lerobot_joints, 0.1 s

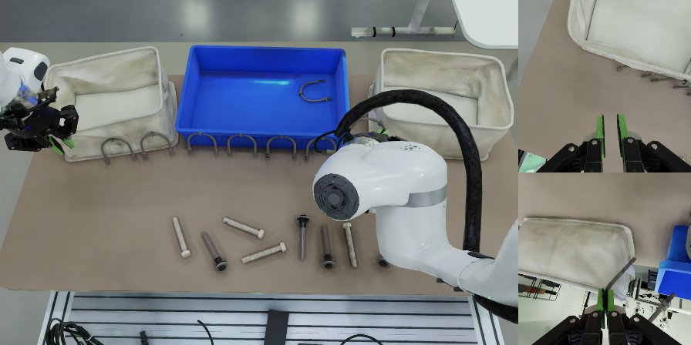R joints 10 -15 25 -145 -68 133 -83, 486 -234 148, 68 -42 -60, 31 91 -28, 4. L joints -20 -31 19 -143 12 124 -38, 438 412 188, 20 1 -98, 48 -87 9, 17. Camera -1 0 853, 49 3 -87, 2 -100 -2
{"right_j1.pos": 10.3, "right_j2.pos": -14.9, "right_j3.pos": 25.0, "right_j4.pos": -145.1, "right_j5.pos": -67.6, "right_j6.pos": 133.1, "right_j7.pos": -82.5, "right_grip.pos": 5, "left_j1.pos": -20.2, "left_j2.pos": -31.4, "left_j3.pos": 18.9, "left_j4.pos": -143.5, "left_j5.pos": 11.8, "left_j6.pos": 124.0, "left_j7.pos": -38.3, "left_grip.pos": 20}

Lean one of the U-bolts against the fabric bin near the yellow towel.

{"right_j1.pos": 9.2, "right_j2.pos": -16.7, "right_j3.pos": 23.2, "right_j4.pos": -149.0, "right_j5.pos": -73.3, "right_j6.pos": 135.7, "right_j7.pos": -87.9, "right_grip.pos": 0, "left_j1.pos": -20.2, "left_j2.pos": -31.4, "left_j3.pos": 18.9, "left_j4.pos": -143.5, "left_j5.pos": 11.8, "left_j6.pos": 124.0, "left_j7.pos": -38.3, "left_grip.pos": 20}
